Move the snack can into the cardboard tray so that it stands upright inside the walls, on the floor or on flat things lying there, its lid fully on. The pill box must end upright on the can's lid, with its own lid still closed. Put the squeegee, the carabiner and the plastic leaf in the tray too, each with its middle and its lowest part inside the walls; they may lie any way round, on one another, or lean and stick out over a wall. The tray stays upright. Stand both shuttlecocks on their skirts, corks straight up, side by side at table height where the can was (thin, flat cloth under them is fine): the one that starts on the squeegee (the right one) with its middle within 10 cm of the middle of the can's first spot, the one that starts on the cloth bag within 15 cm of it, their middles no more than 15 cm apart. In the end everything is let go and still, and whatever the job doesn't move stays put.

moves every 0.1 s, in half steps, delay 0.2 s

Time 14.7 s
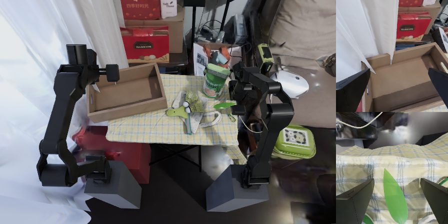C559 R583719388500600502494502400068 L432652389502564577600499498085

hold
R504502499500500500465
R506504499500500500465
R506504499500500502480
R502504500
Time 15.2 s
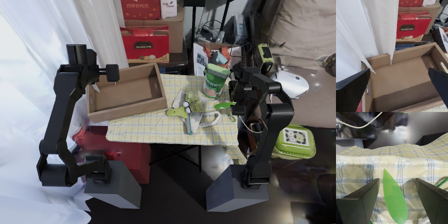C559 R583720387500600501494501400042 L432652389502564577600499498085

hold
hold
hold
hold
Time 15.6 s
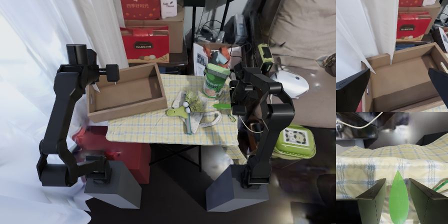C559 R584720388499600503493503400032 L432652389502564577600499498085

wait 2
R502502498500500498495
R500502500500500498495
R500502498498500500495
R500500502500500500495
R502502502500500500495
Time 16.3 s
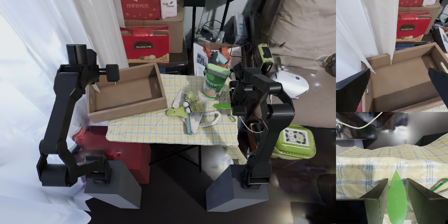C559 R584720387500600502494502400026 L432652389502564577600499498085

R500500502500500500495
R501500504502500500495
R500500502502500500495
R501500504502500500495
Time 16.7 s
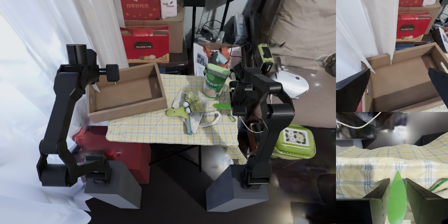C559 R584720386500600501494501400020 L432652389502564577600499498085

R501502504500500500495
R501502504500500500495
R501500504502500500508
hold
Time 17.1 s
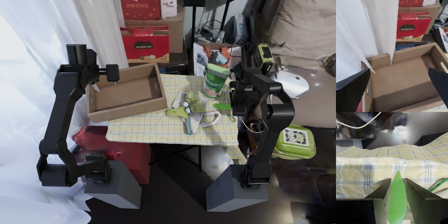C559 R584720386500600501494501400017 L432652389502564577600499498085

hold
hold
R501500504
hold
R501500504
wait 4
R501500504
hold
R506476490
R511450477
R508414453504494501500
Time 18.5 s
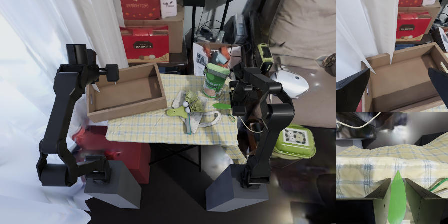C559 R584719386500600501494501400017 L432652389502564577600499498085

R500392436507488503500
R466398430515470503500
R435410429524456505500
R405424443532444505500
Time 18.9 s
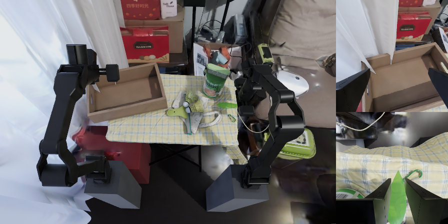C559 R584703377499600505500505400017 L432652389502564577600499498085

R390426459535442509500
R380434478537440508500
R375438493539440510500
R370446507539442510500
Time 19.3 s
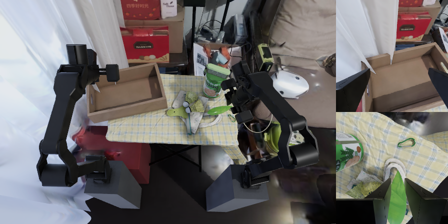C559 R565687367489597523536526410017 L432652389502564577600499498085

R369448517540444512500
R369454528540444512500
R369460536540446512500
R368464540539450510500
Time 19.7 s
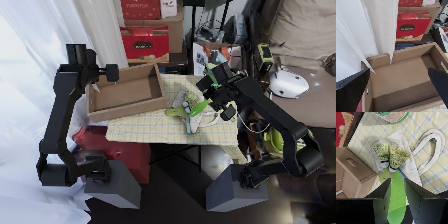C559 R539678370469587540564550442017 L432652389502564577600499498085

R368466542538454512500
R370474542538458512500
R368476544536460512500
R369482548533464511500
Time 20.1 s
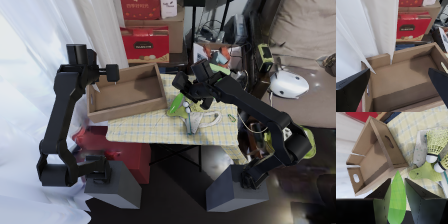C559 R513672378448572546574565481017 L432652389502564577600499498085

R370486550533468511500
R370492552531472511500
R373496553529474510500
R375502555525478509500
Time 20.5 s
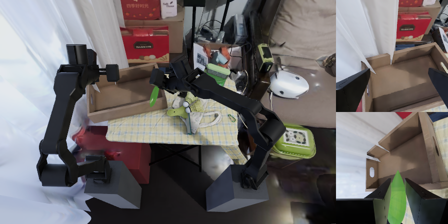C559 R486671388432557546569571514017 L432652389502564577600499498085

R375508557525482509500
R391530553518486506500
R408550545511488502500
R439568530503492495500
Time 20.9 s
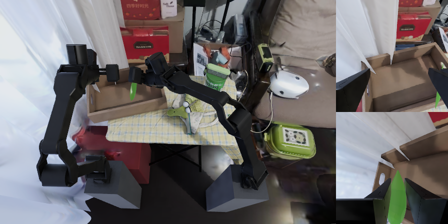C559 R461675400422546543561570536017 L432652389502564577600499498085

R468580520496498491500
R482582512492500490500
R488582511492500490500
R490572508492500492500
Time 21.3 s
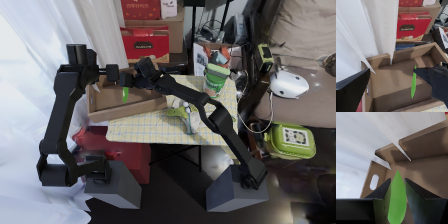C559 R450690405422549539562568539017 L432652389502564577600499498085

R492560508494500493500
R495530505
R497504503
R498494500
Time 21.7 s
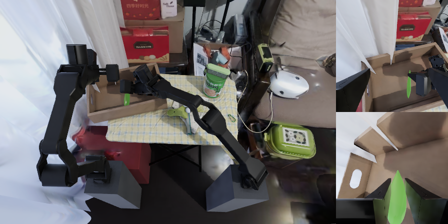C559 R449705406426556536567566535018 L432652389502564577600499498085

hold
hold
hold
hold
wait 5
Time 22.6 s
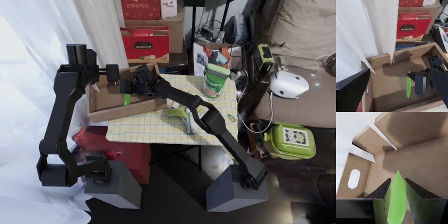C559 R449705406426556536567566535018 L432652389502564577600499498085

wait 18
R500500498500500500520
R502500500500500500520
R500500500500500500511
hold
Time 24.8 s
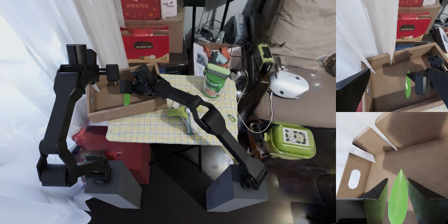C559 R449705406426556536567566535033 L432652389502564577600499498085

hold
hold
hold
hold
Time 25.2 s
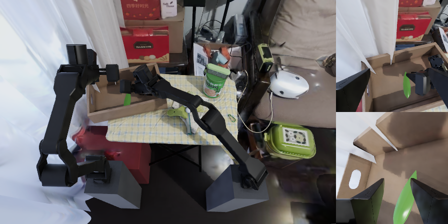C559 R449705406425556536566566535038 L432652389502564577600499498085

hold
R503472497503500503500
R507444494506500507500
R510402492509500512500
R512370489514500517500
R550394476497510515500
R586428462480518511500
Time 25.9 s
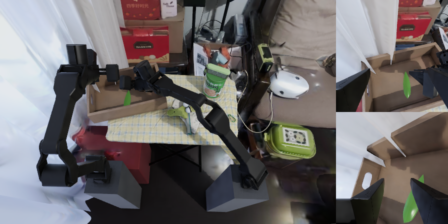C559 R450691405423550539563567539038 L432652389502564577600499498085

R613482456464528504500
R623514454455534500500
R628528457449542499500
R628528457449544499500
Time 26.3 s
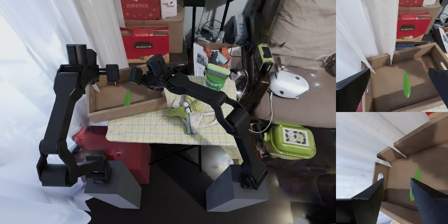C559 R467679398426551543563575519038 L432652389502564577600499498085

R629526463449550499500
R629528463449554499500
R626532467449558501500
R622530468451560501500
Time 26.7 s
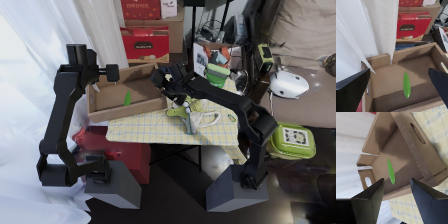C559 R493684389441568544562573471038 L432652389502564577600499498085

R617530474453564500500
R615528474455564502500
R610528477459566501500
R608530480459568501500
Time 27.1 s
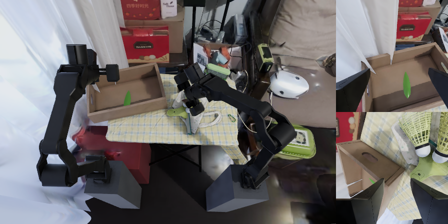C559 R518689382461582541539555426038 L432652389502564577600499498085

R604528481461568501500
R606530480463568500500
R604528481465568498500
R604528481465570498500
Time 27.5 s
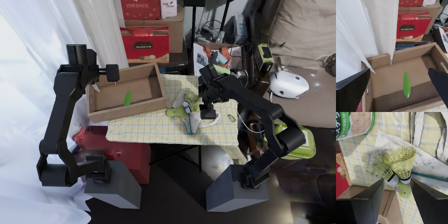C559 R540695377479593531497532405038 L432652389502564577600499498085

R604526481467570497500
R606528480469572497500
R604528479470570494500
R600528480470568494500
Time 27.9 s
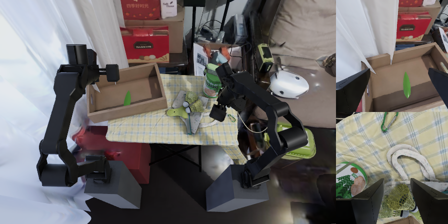C559 R561700373493599516452510413038 L432652389502564577600499498085

R577520485476554495500
R559516489483540496500
R528506496493520497500
R510502500498506500500
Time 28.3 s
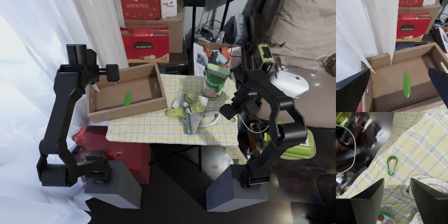C559 R578704369500600499420499440038 L432652389502564577600499498085

hold
hold
hold
hold
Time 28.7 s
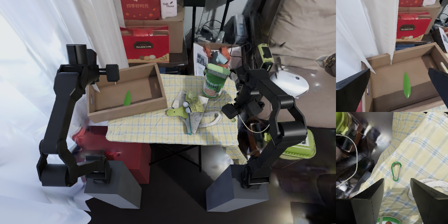C559 R581705368501600496417499444038 L432652389502564577600499498085

hold
R498518498504500499500
R498538498506502501500
R499556496
R500558500504500501500
R500550500
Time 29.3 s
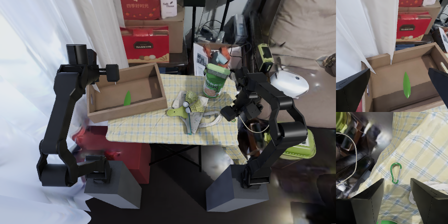C559 R580710368501600499417500444038 L432652389502564577600499498085

R500542500
R500522498
R500508498
hold
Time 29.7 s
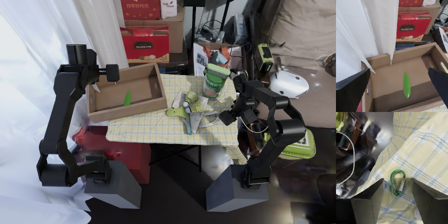C559 R580718368501600501417501445038 L432652389502564577600499498085

hold
R500504498500500500495
R502506498500500500495
R500504498500500500495
R500502500500500500495
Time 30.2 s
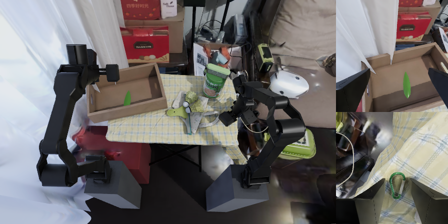C559 R580719368501600500417501445033 L432652389502564577600499498085

R500502500500500500495
R500500500500500500495
R500502498500500500495
R500500500500500500495
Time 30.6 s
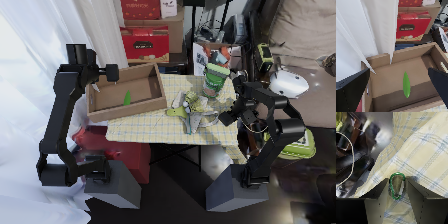C559 R580720368501600501417501445024 L432652389502564577600499498085

R500500500500500500495
R500500502500500500495
R500500500500500500495
R500470498500500500505
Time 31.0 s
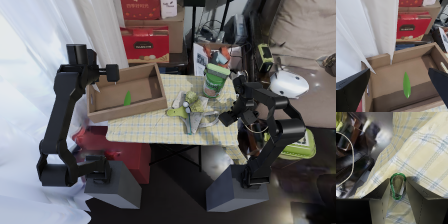C559 R580720368500600501417501445021 L432652389502564577600499498085

R498440498
R472414504509476502500
R446402506517456504500
R421426512526436504500
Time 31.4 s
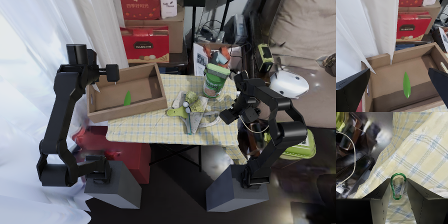C559 R580712368500600501418501443020 L432652389502564577600499498085

R411454514528430504500
R407474515529426502500
R409476514531428501500
R407476515531428501500
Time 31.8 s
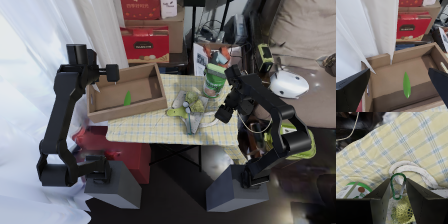C559 R564700370493598516449511414020 L432652389502564577600499498085

R405474517533428501500
R402472520535430500500
R401472522537430500500
R397472525541432499500
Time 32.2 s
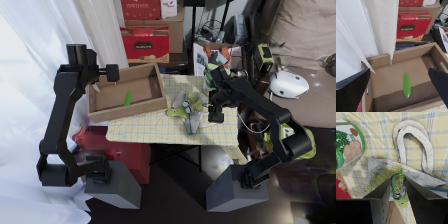C559 R546696374479593530496530405020 L432652389502564577600499498085

R395476526541432499500
R392474529543434499500
R388472531545436498500
R383472537549438497500
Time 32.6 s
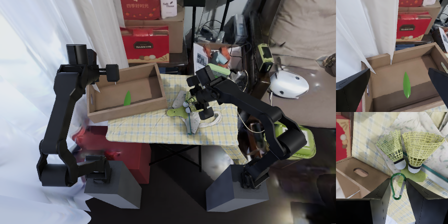C559 R525691380462583540538554425020 L432652389502564577600499498085

R377470538551440497500
R374470543555444498500
R373470545557446497500
R373470547557450497500
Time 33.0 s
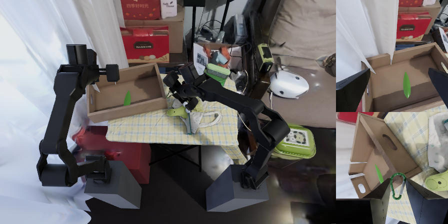C559 R501686388444570545563571469020 L432652389502564577600499498085

R374470549557454497500
R372470551559458499500
R372470549561458498500
R383496545552464496500
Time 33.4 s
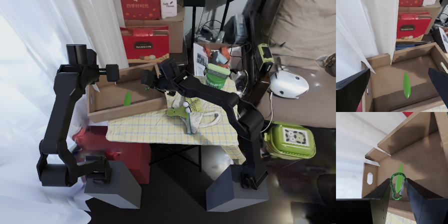C559 R475682398429553546566572521020 L432652389502564577600499498085

R393518543544468496500
R429554530523482493500
R463576519506492488500
R484588512493498487500
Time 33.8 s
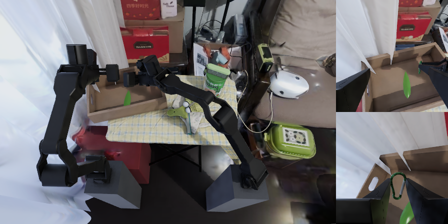C559 R452684407418540541558557558020 L432652389502564577600499498085

R488590511491500488500
R490574508492500492500
R491564506492500492500
R495534505
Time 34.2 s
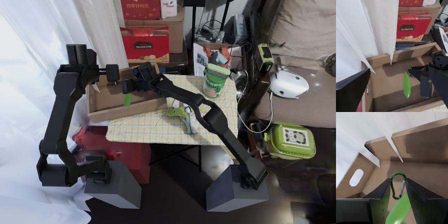C559 R449701409421548538561555557020 L432652389502564577600499498085

R498510502
hold
hold
hold
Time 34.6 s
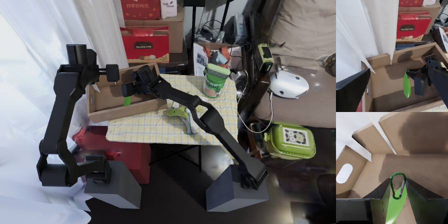C559 R448708410423552537563554556020 L432652389502564577600499498085

hold
R500498500502498500540
R500500500500500500540
R500500500500500500540
R500500500500500500532
R500500500500500500516
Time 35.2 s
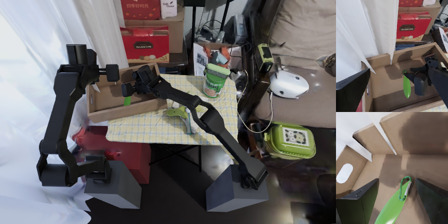C559 R448708410423552537563554556062 L432652389502564577600499498085

hold
hold
hold
hold
